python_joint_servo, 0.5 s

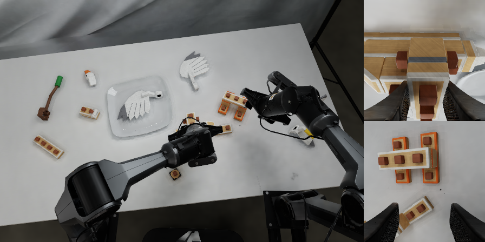R joints 5 79 -48 12 45 37, 293 -240 145, 35 19 -92, -55 -75 -36, 50. L joints -58 114 -81 32 55 95, 264 -42 99, 49 2 -87, -5 100 0, 31. Camera -20 -13 840, 40 1 -92, -11 -99 -6
right.servo_j([0.085, 1.375, -0.845, 0.204, 0.778, 0.640])
right.gripper.move(0.050)
left.servo_j([-1.019, 1.993, -1.407, 0.564, 0.959, 1.651])
left.gripper.move(0.031)

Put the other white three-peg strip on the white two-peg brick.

right.gripper.move(0.051)
left.servo_j([-1.020, 2.019, -1.389, 0.540, 0.958, 1.652])
left.gripper.move(0.000)
